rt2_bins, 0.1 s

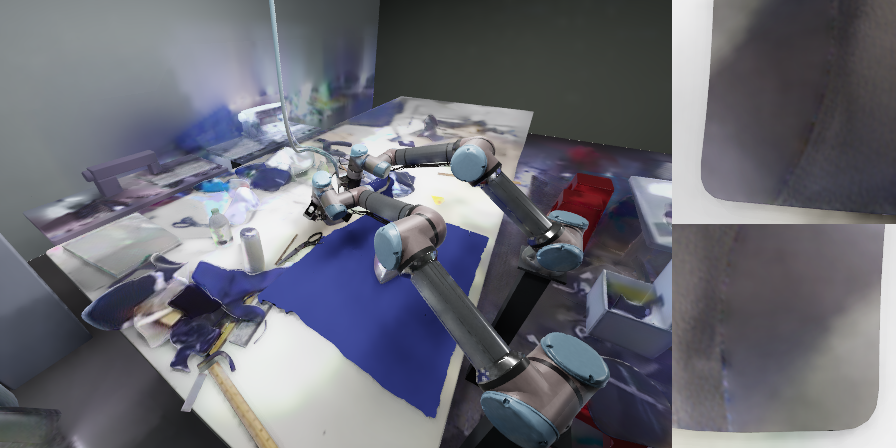R 875 -224 34, 17 -5 -98, 87 -47 18, 1. L 937 -38 33, 35 -33 -88, -78 42 -47, 0. Camera 250 837 779, 45 -68 -58, -83 -55 0

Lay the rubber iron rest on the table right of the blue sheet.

0 128 128 127 128 128 128 255 128 128 127 128 128 128 255
